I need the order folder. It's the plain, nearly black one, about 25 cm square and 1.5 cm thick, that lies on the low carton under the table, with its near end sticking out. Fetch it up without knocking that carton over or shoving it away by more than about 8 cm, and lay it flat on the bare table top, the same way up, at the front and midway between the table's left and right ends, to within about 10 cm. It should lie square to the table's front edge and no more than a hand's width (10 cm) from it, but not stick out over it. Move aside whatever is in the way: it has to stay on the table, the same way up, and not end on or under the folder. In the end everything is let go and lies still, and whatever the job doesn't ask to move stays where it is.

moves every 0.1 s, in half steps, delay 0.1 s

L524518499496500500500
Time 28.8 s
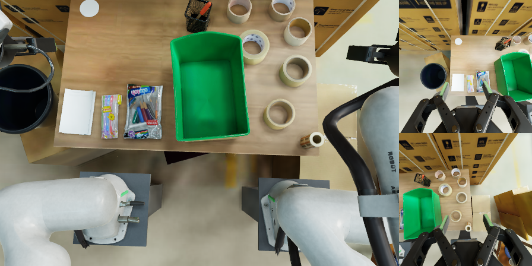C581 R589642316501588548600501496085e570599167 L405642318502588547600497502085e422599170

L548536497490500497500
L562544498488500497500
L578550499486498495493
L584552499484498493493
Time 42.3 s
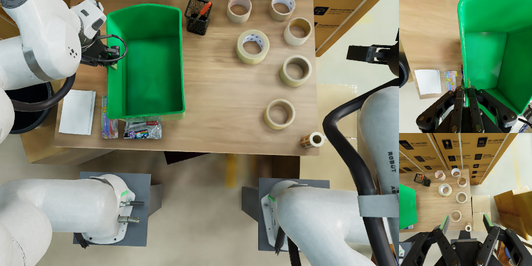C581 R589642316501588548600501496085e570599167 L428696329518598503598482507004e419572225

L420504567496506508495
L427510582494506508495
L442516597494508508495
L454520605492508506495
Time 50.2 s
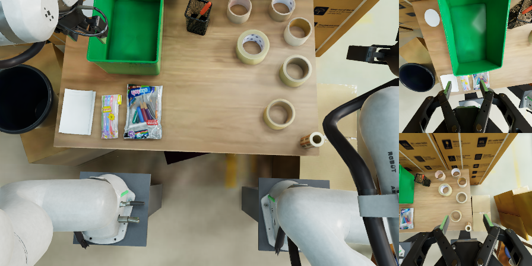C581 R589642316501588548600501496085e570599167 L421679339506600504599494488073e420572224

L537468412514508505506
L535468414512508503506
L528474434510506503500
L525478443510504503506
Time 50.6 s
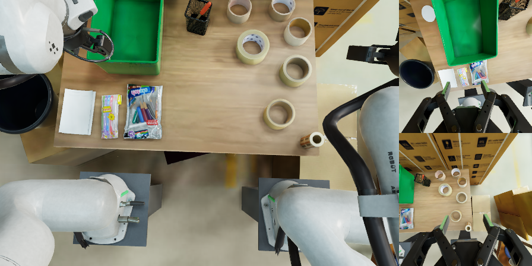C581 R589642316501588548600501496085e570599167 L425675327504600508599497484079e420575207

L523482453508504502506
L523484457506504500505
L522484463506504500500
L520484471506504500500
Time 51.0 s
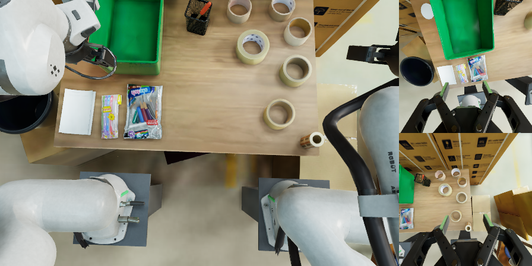C581 R589642316501588548600501496085e570599167 L427673319503599511599499483085e420579196

L519486477506504500500
L519488481
L519488483
L519488483
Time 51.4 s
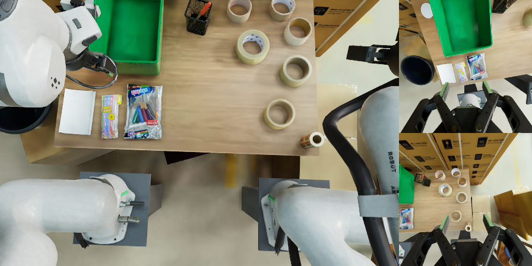C581 R589642316501588548600501496085e570599167 L428672315502599512598500482085e420583190

L521488485
L519490489
L518492495
L516494499
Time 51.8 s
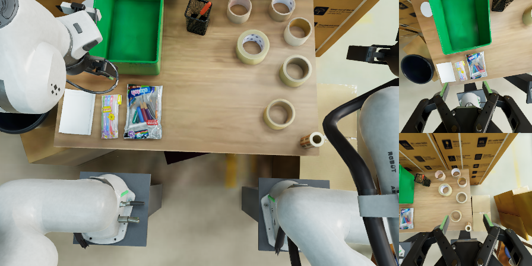C581 R589642316501588548600501496085e570599167 L429671313502599512598501482085e420584187

L516494501
L516494503
L516494503
L514494503
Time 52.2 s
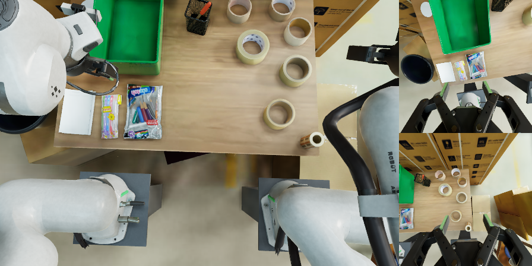C581 R589642316501588548600501496085e570599167 L429671312502599513598501482085e420585186

L512496505
L506496504
L504496504
L502496504
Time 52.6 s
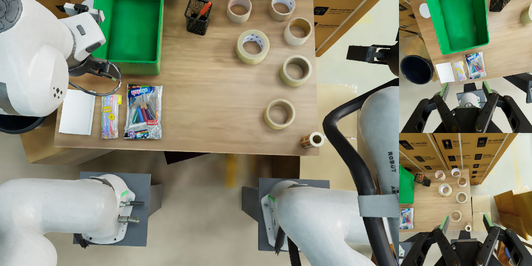C581 R589642316501588548600501496085e570599167 L431670312502599513598501481085e419585186

L502498504
L502498504
L502498504
L502498504
L500498504
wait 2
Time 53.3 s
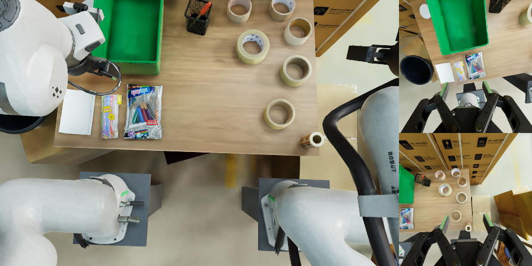C581 R589642316501588548600501496085e570599167 L431670313503599513598500481085e419585186

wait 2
L504506502500504502500e498496506
L514512501498506504500e489492513
L530524502496510508500e478484527
L548538501495514514500e467476542
L566554498495516520500e458468562
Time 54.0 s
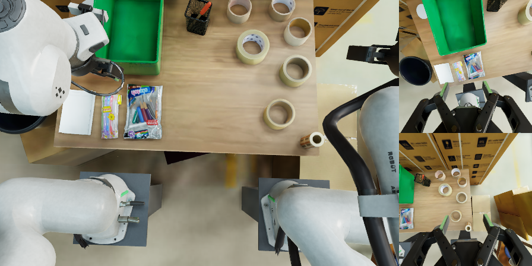C581 R589642316501588548600501496085e570599167 L434671312503599512598500478085e417584188

L583568493494520526500e455460581
L601580486494526530500e460456598
L616592475498532532500e471456614
L628600464502536532500e487456625
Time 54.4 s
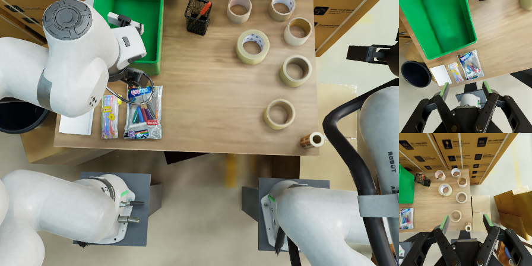C581 R589642316501588548600501496085e570599167 L447679310493599510594510467085e410579198

L639606446506542532500e506460631
L645612426508546531500e528466630
L646618403512552529500e553472625
L641620382515556525500e573480615
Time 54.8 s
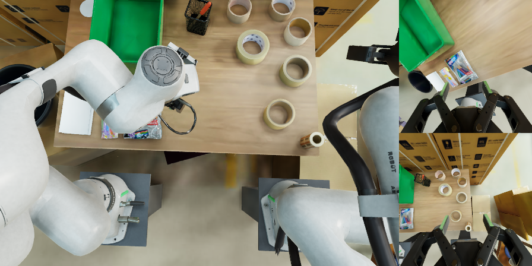C581 R589642316501588548600501496085e570599167 L469694301481597515582524448085e410574215

L630622362515558521500e592488598
L616622343515560517500e608496579
L594622331513560513500e617504557
L571618324512560509500e620510533
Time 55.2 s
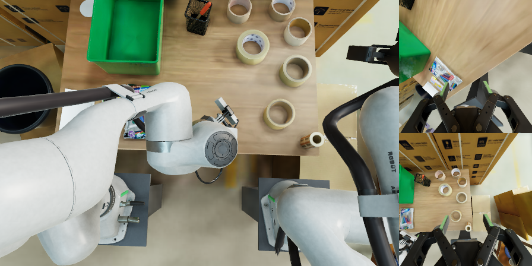C581 R589642316501588548600501496085e570599167 L490711279478593528560536429085e421572229

L547612324510556507500e617516513
L524604333508554504500e608520496
L505592346504548504500e597522486
L492580365502544502500e581522479
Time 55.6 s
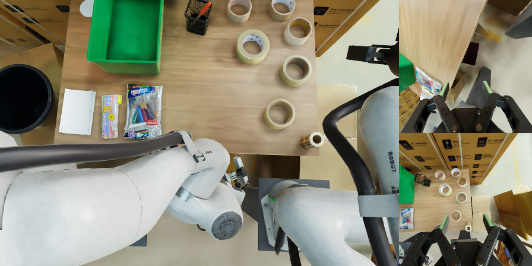C581 R589642316501588548600501496085e570599167 L497729249485591539533542415085e439574231

L485566389502536502500e568522474
L485550417502528500500e550518473
L489534449500520500500e533512480
L497518478500512500500e519508491
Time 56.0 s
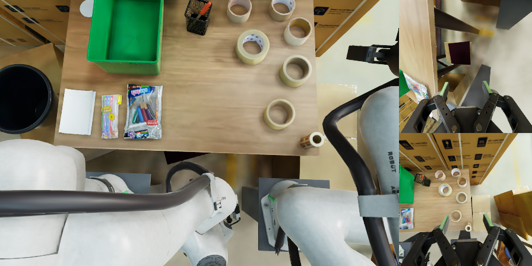C581 R589642316501588548600501496085e570599167 L494737234490591541520542412085e447576228

L504508496500506498500
L506502502
L506500502
L504500502
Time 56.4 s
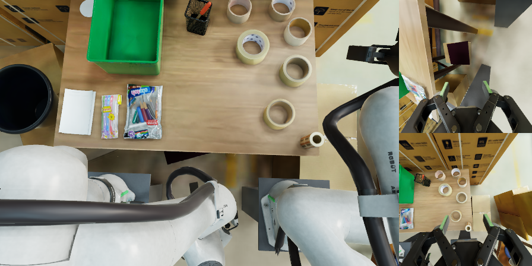C581 R589642316501588548600501496085e570599167 L494739232490590542518543411085e450577227

hold
hold
hold
hold
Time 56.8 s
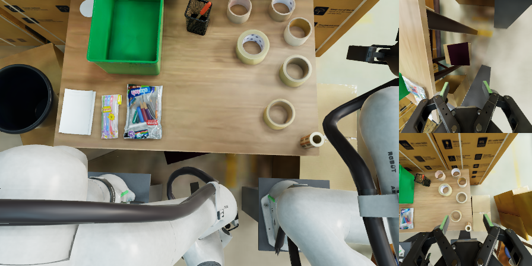C581 R589642316501588548600501496085e570599167 L495739232492590542517543411085e450577227

hold
L496500502
L496500502
L496500502
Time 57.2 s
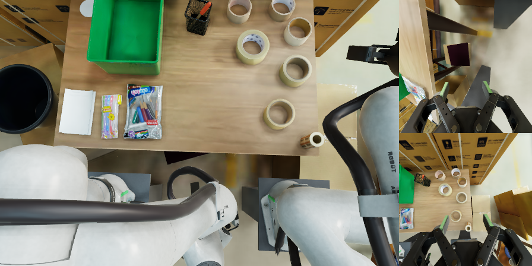C581 R589642316501588548600501496085e570599167 L495739232492590542517543411085e450577227

L496500500
L496500500
hold
hold
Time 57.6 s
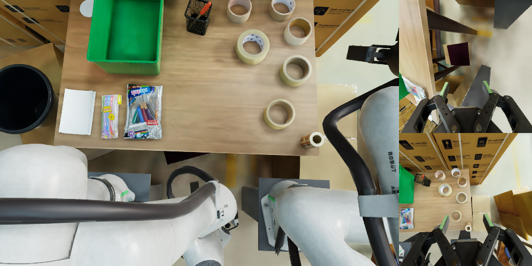C581 R589642316501588548600501496085e570599167 L495739233492591542517542411085e450577227

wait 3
L500508502
L500520506
L495548516504498502500
L493574524508496502500
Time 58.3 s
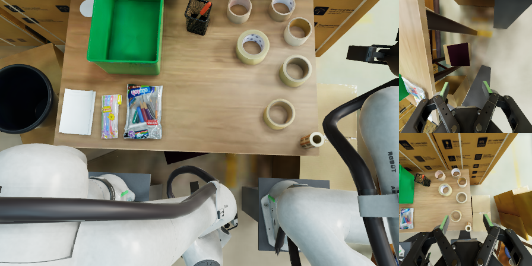C581 R589642316501588548600501496085e570599167 L494740233493590542516543411085e451578227

L494592530510496505500
L502606530510496505500
L506612530510496505500
L510612529510496505500
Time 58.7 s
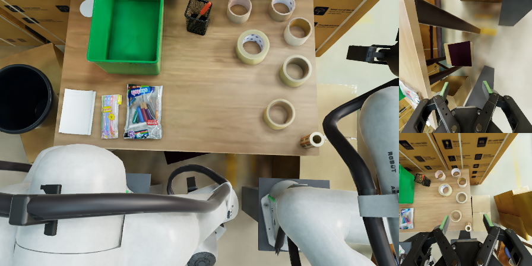C581 R589642316501588548600501496085e570599167 L491750238491589545517546413085e462584228

L510612529512496503500
L512612529512496503500
L514612529514498501500
L514612531514498501500
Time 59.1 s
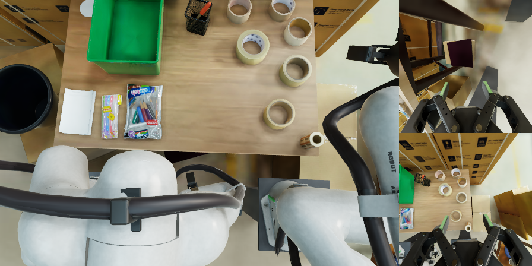C581 R589642316501588548600501496085e570599167 L490764242488587548518550415085e477596227

L514612533514498501500
L514610535514500499500
L514610537514500499500
L514610537514500499500
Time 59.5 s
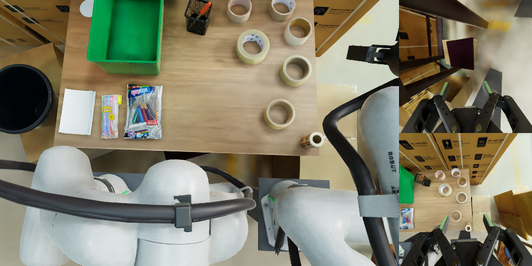C581 R589642316501588548600501496085e570599167 L489778247485584552518554418085e488610225

L514610535514500499500
L516610537514500499500
L516610539516500499500
L516610541516502499500
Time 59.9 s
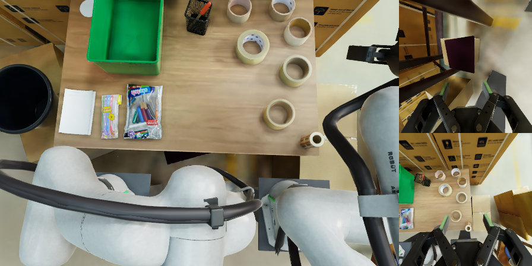C581 R589642316501588548600501496085e570599167 L487794251482582555519558421085e496627224

L515608543516502499500
L515608545518502499500
L515606545518502497500
L515606545518502497500
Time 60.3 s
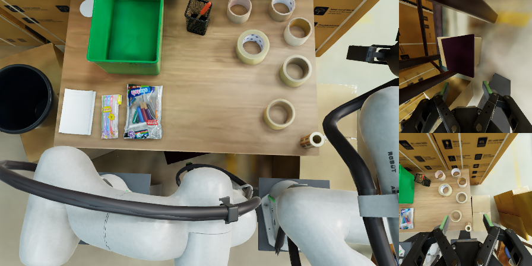C581 R589642316501588548600501496085e570599167 L486807255481579558519561423085e500641224

L513606545518502499500
L513600545518502499500
L514578537516500499500
L514566533516500499500
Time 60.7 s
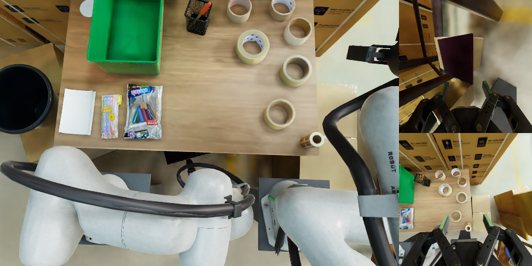C581 R589642316501588548600501496085e570599167 L486820260480577561519564426085e501655224

L516556531514500499500
L516550529514500499500
L514544529512500499500
L512536527512500501500
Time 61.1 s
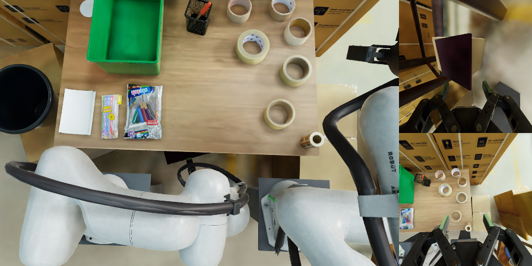C581 R589642316501588548600501496085e570599167 L486828262480575563520566428085e500664224

L513530525510500501500
L513526523510502501500
L511524523510502503500
L511522523510500503500e493532510
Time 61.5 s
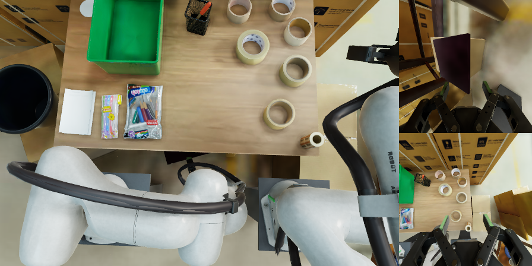C581 R589642316501588548600501496085e570599167 L486832263481574565520567429085e499669224

L509522523510500503500e493530512
L509516519508500502500
L509510515508502504500
L509506513506502504500
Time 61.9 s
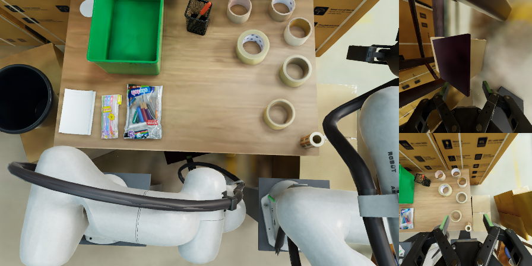C581 R589642316501588548600501496085e570599167 L486835265480573566521568430085e499672225

L509502511506502504500
L510502509506502502500
L510502509506502502500
L508502506506502502500
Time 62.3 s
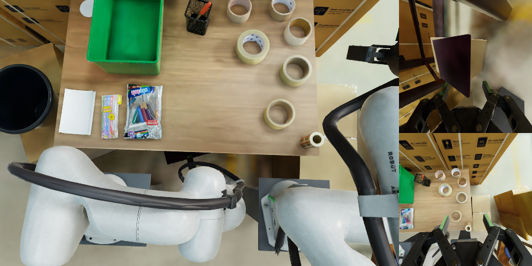C581 R589642316501588548600501496085e570599167 L486835266480572566521569431085e499672225

L504502504
hold
hold
hold
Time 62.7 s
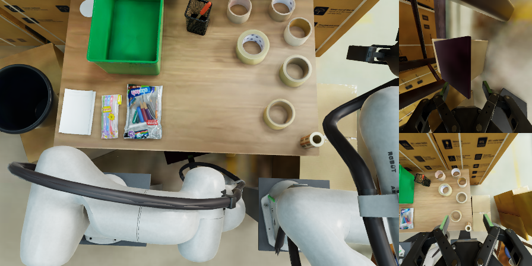C581 R589642316501588548600501496085e570599167 L487836266480571568520571432085e498673225

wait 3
L495520520
L488538537
L485546543
L485552547
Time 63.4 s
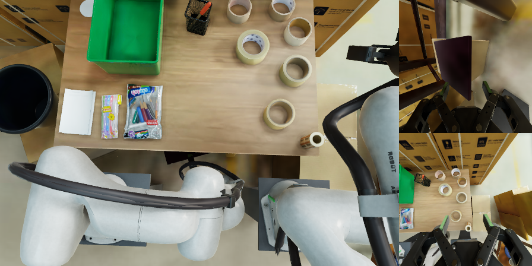C581 R589642316501588548600501496085e570599167 L486837268480570569520571433085e498675226

L488550541
L494546534
L498542526494504498500e488536533
L503536520494504498500e488528533
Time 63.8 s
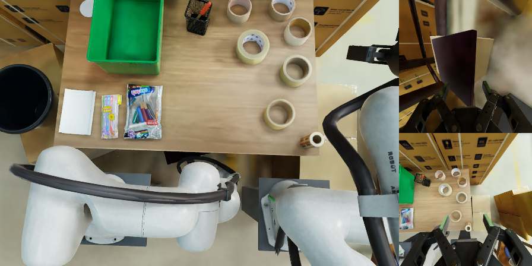C581 R589642316501588548600501496085e570599167 L483843275479569569520573434085e496682229

L503532518494504498500
L503526514494502498500
L503524512
L503524510
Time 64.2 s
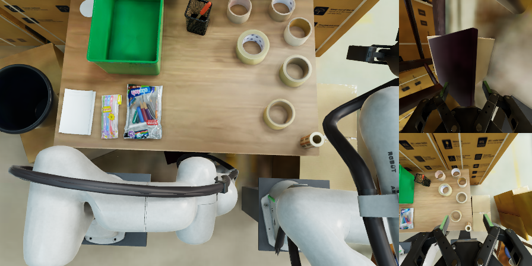C581 R589642316501588548600501496085e570599167 L483846278479569569520572434085e495685232

L503522510496504498500
L504518508496504500500
L504514506496504500500e495508520
L504510506496504498500
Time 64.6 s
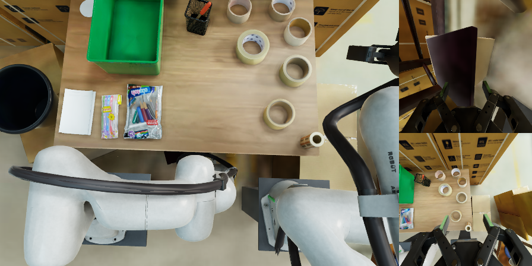C581 R589642316501588548600501496085e570599167 L482848279479570569520572433085e494687234

L504508504
L504506502
L504504500
L504504498
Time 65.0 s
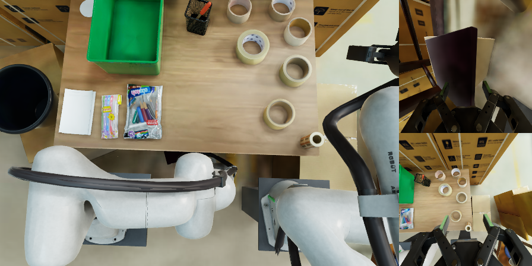C581 R589642316501588548600501496085e570599167 L483849279479570568519571432085e493687235

hold
hold
hold
hold
